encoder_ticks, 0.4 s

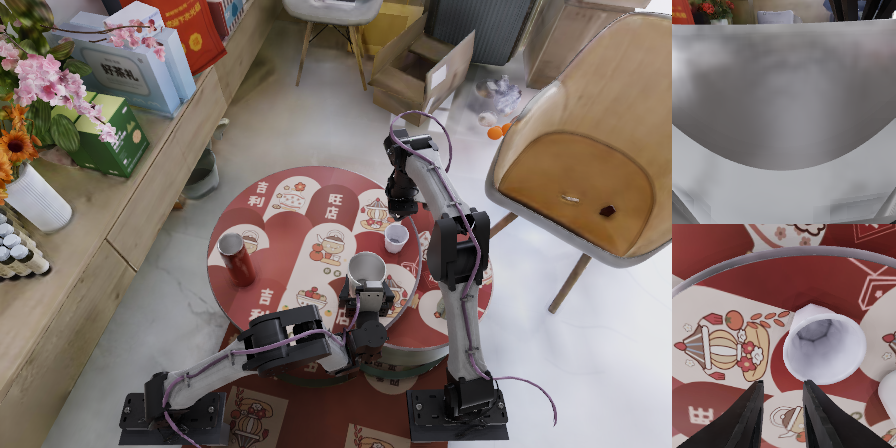R joints 12 137 130 -83 0 102, 454 -209 116, 1 -1 -100, -100 0 -1, 23. L joints -74 150 76 73 -74 0, 293 -118 60, 100 1 0, 1 -100 -1, 80. Camera -129 -27 975, 54 -2 -84, -1 -100 2
2189,3608,3526,1108,2051,3212,23,1211,3753,2908,2882,1205,2045,80

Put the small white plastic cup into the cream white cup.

2187,3600,3404,1228,2046,3216,22,1211,3753,2908,2882,1205,2045,38
